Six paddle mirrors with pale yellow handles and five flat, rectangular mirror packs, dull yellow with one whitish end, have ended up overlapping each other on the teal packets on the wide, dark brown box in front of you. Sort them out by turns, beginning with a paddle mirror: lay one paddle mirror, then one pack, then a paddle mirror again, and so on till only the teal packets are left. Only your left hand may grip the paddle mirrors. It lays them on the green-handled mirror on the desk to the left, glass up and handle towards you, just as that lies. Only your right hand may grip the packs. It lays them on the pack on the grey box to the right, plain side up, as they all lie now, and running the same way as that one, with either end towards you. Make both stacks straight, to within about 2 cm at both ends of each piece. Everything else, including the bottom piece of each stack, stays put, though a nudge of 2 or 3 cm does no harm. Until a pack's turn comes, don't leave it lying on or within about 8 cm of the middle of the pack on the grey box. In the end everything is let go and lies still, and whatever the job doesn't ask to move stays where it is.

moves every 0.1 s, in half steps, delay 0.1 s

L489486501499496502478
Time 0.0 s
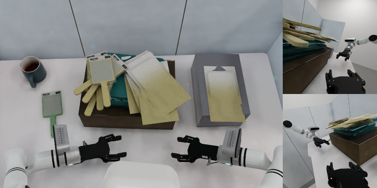C562 R533734327412539527538524589063e574679270 L488731326595519525529475408062e427678272

L480474501496494505478
L462446499493488508486
L443422501489482509500
L429408502490478512500
L424402503490478515500e477502444
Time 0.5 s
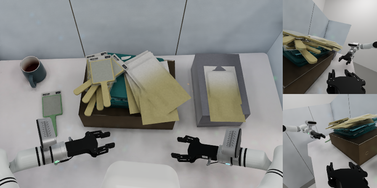C562 R533734327412539527538524589063e574679270 L477717328590528534541470414041e431682260

L425400507488476516500e454494455
L416400512487472518500
L435412520486470522500
L457422529482468527500
L484440539481464528500e449480541
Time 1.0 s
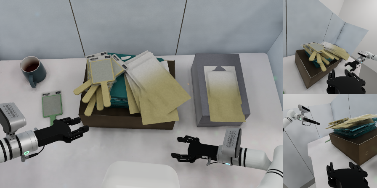C562 R533734327412539527538524589063e574679270 L460691332573547550567465435041e423680255

L503458548481462531500e451472572
L516468551479462530500
L525472556482464530500
L531474559484464531500
L536472560484464528500e547400660
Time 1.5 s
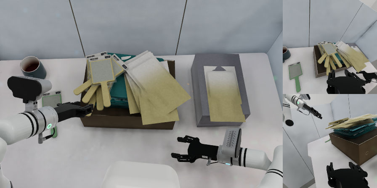C562 R533734327412539527538524589063e574679270 L463684344538574556592472473041e418670280

L538470560482464527500e564388637
L533470560482464530500
L538474554483466525500
L540478545482468521500
L530486529487480515500e553422533
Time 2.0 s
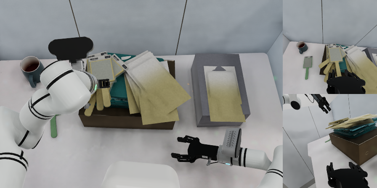C562 R533734327412539527538524589063e574679270 L471679358500589546599494511041e436646309

L522488517493490508500e524442518
L504490511497494503500
L502494504
hold
hold
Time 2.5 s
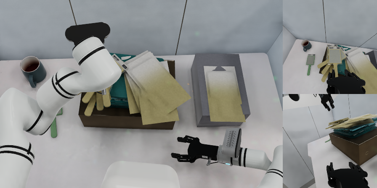C562 R533734327412539527538524589063e574679270 L475678361492591541598500519041e443636313

hold
R501490498495504503465 L497520503
R505480497488508508465 L498538506
R507460492477516517477 L495566506
R511444491469524524494 L495586509
R511440491468526525500 L495580506e476538485
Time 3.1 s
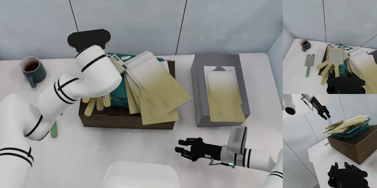C562 R534728327412536530543539581029e573680268 L474687363492590542598500519041e441641311

R511440491468526525500 L497564503e481526489
R511440496468526525500e493508462 L497538503
R510442501465526525500e496506459 L497524500
R518446510465528525500 L501512498500500500469
R515450513465528525500 L501508498500500500469
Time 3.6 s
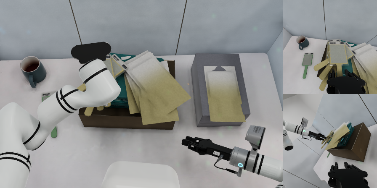C562 R538712326413527542547573550028e569682260 L473699363492591542598500519035e438647309

R511452520466528527500 L501504498500500500480
R511456528466526527500e493502481 L501502498500500500489
R510462540465526525500e502502483 L498492499498500499489
R519470551468528522500 L497480497498500499489e492480509
R516478564468526522500 L469464497e469474508
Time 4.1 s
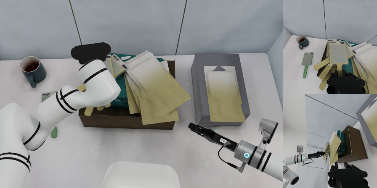C562 R542700334420523555534594509028e567682258 L473698363492591541598500519022e436647309

R511482576469524524500 L442454497
R507488562478518516500e508498509 L402470494
R503494542488512508500e514498499 L382488490
R510500519495506503500 L366510484
R506500505 L364522486
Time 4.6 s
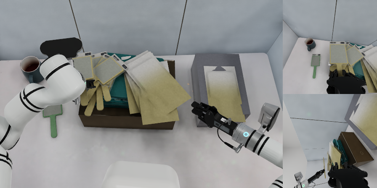C562 R544697348426524563518597484028e567682260 L454692361493591541598499518022e421646305

L377552486
L393578487
Re517500480 L420604486
Re521498476 L437620490
R511502502 L457626492
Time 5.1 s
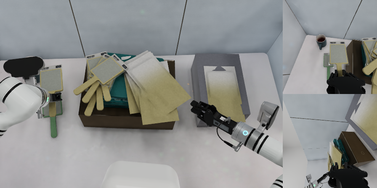C562 R544697349426524563518597485028e569682259 L428710358492590542598500518022e403655287

R500500500 L465624491
R494500498 L472616492
R496500499e520498477 L472610492
Re525496474 L481576494
R510502501 L490546496e519522484
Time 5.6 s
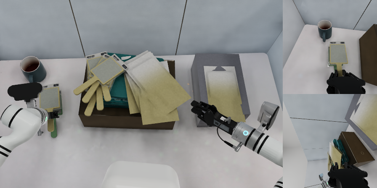C562 R544697349426524563518597484028e571682257 L419740356492591541598500519022e403665274

L497518503e515516492
R496500499 L503510497
R496500499
hold
hold
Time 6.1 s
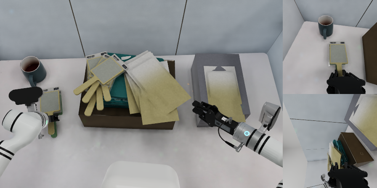C562 R544697349426524563518597484028e573681256 L418744356492591541598500519022e405668272

hold
hold
hold
R493506505508500509500 L500504500
R487512512516500519500 L500510500
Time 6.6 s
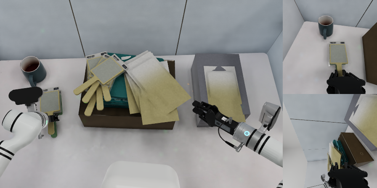C562 R544698349426523564517597486028e573681256 L418744356492591541598500519022e405668272

R472516523519500524500 L500520500
R461512533522500527500 L498526499
R456504536513500519500e501496530 L500522497
R455498537503498508500e500498518 L501516498
R474496527 L503508500500500500519
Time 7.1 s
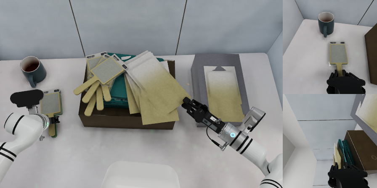C562 R536701356424501565501600499028e571681261 L418749356492591541598500520022e406669272

R483498517 L501502498500498500519
R491498508502500501472 L503490500500500500514
R492500501502500501472 L503480500
R496500499500500500485 L505450504500508500500
R497500500500500500495e515498489 L508426507500516500500
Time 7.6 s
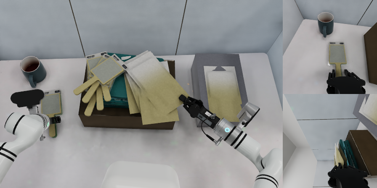C562 R534701359424500565500600500006e571681263 L419746356493591541598499519039e406668272

R501496498500500500495e520498486 L514402512502526501500
R517490499500502500495 L516390509502534501500
R534482495500508500495 L524380512502540501500
R553478490500514500495 L525382514500540503500e476448537
R586488490499526502495 L535388517502542501500e489450543
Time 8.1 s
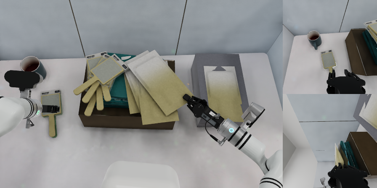C562 R538698358427500568501600500006e573681259 L424720358505591542599499490039e397657278

R603496488499534502495 L546398514500542500500
R613508489499540502495e500498436 L552404519500542500500
R613514489500540503495e499496443 L558408524502544501500
R613536489497540500495 L571420527502544501500
R606550491496538499495 L582428531502546501500
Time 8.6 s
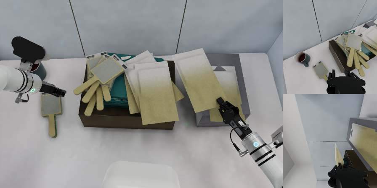C562 R567699356453501588501600500006e573681247 L438696363521591537587500451039e398643290

R577562493496528502495 L586444529500542500500
R563566494496522502495 L581456528500536500500
R533544499497512500495e519496503 L561474518500526500500
R514522502499506502495e518496500 L542482510500516500500
R507512501 L519494503500508500500
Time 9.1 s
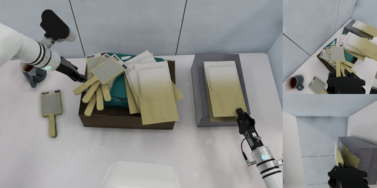C562 R585713354473504596501600496006e573681246 L456685369531591529567500426039e407633303

R502504501 L508496499
R497498503
hold
R496498502
R496496502
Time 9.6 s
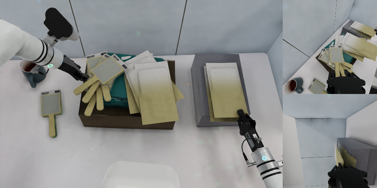C562 R586715354474505596501600495006e574681246 L458684370532591528566501425039e409632305

hold
hold
hold
hold
hold
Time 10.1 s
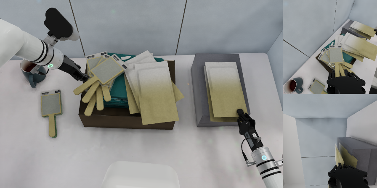C562 R585714354474504596501600496006e574681246 L458684369532591528566500424039e409633304

hold
R501504498 L503514503
R501510498 L505528504
R503516497 L510554504
R504520495 L516572506
R503516497 L513568503
R498506499 L510552501
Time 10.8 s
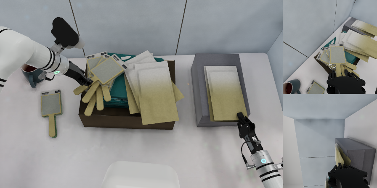C562 R587719353474505596501600495006e576680248 L459695371532590528565501424039e410638304

R499498502503498500522 L504532501
R499494502501498498522e511496496 L503518500
R497488503488498495517 L500510500500498500471
R503492500472502492500 L501508498500498500471
R508500494466502487500 L501504498500500500481
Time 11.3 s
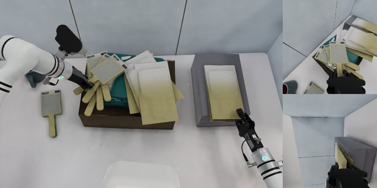C562 R586717354472511595502599489026e578679244 L460701371532590529566500425025e411642303

R506506490462502486500 L501504498497500500489
R513506488461502484500 L498492499497500500489
R516504485462500483500e583450458 L497482497500500500489
R518502479478500483500e562458469 L475466492500488500490
R521498473493498486500 L454454486500478500490
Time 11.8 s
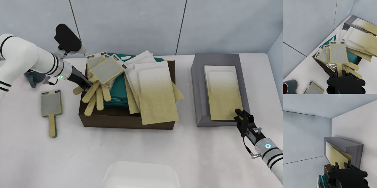C562 R586717351476544586511590457026e585672229 L459697370531591529569499427021e408641301

R490494457 L417468476502466501490
R464484447 L394484467502456501490
R431478451502498501500 L384510460500452503490
R409472461509498502500 L390522463500450503490
R393466468515498505500 L403548466499450502490e476546439
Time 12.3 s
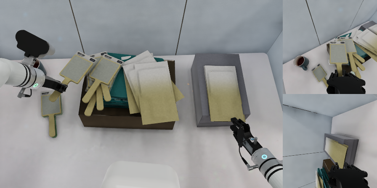C562 R576713341474544586513590458026e580668219 L438694363520590538589499455021e398643291

R392464472515500507500 L413566472499450502490e492558442
R393462474515500507500 L441598473497454500490
R397464475515502505500 L456612481500458500490
R406466477513502506500e429468465 L479622487500462497490
R412466479512502508500e447464470 L491626492500466497490
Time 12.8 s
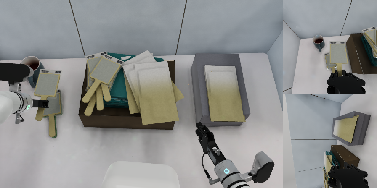C562 R544703334469530590511595472026e557666209 L419716357500591543600501498021e397657277

R443482483507502504500 L503616497500474497490
R471490491505504504500 L504606498498478499490e560558483
R490498496e512492492 L507572501500484500490e549540489
R497500500e538498493 L514548496500490497490
R501504498 L507520501
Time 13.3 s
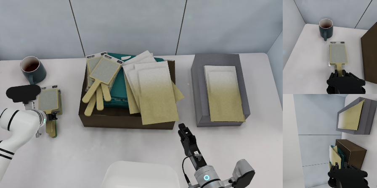C562 R533699331469524592507597477026e550660205 L418740356492591542598500519021e408670271

L501508498
hold
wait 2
R498504506507500501500 L500506500
R496508510515500505500 L500510500
R493512523525502514500e475538542 L500520500
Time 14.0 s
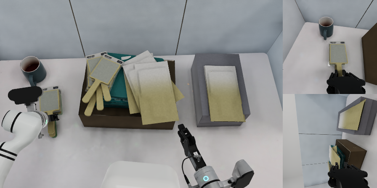C562 R533700331468521592509598481026e552662206 L418743356492591542598500520021e409671271

R490512536534500516500e518556555 L498528499
R485502545525500517500 L500522497
R482494548515500510500 L500514497
R481492544507500504500 L500508500500500500519
R483498541 L498504499500500500519
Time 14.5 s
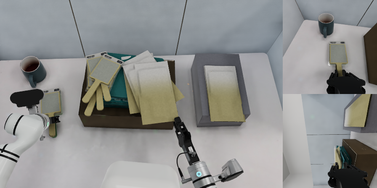C562 R530703341468500595501600500026e554672217 L418747356492591542598499520025e410672270

R489498528 L503490500500502500514
R494500516 L503480500e486488507
R498500506499500502474e522504506 L510448504500506500500e478480513
R499500502499500502474e524502502 L515418507500512503500
R503502500499498502486 L529396512502520501500
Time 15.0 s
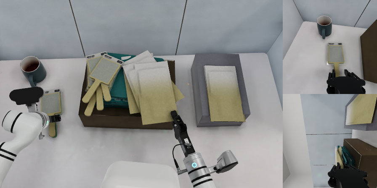C562 R528702345468500595500600500010e558674221 L420740356494591541599499517039e408669272

R500502500500498500495 L539386513500526500500
R506496500500500500495 L547380516502528501500
R513490498500502500495 L552380516500530503500e500458561
R541482498e548492491 L562386517500532503500e511456567
R564478502e569488494 L573394516502532501500
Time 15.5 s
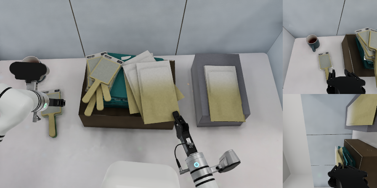C562 R530700345468500595500600500006e562674221 L433711359503591542600499493039e405659284

R596486511498502499495 L584402519502536501500
R618494520498506499495 L591410523502536501500
R628508523 L594428523503534500500
R622516524501504498495 L590442522503532500500
R619526524500504497495 L565464514500520500500
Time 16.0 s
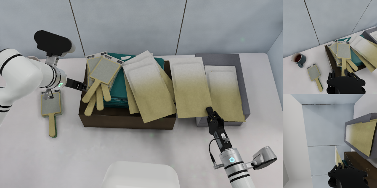C562 R563701350474502596500600498006e580672225 L457688364517590539592500461039e412646301

R612532523498502499495 L543480508500512500500
R604540521498504499495 L520494501499508502500
R588540521498502499495 L508498499
R555528516
R536514513501500498495
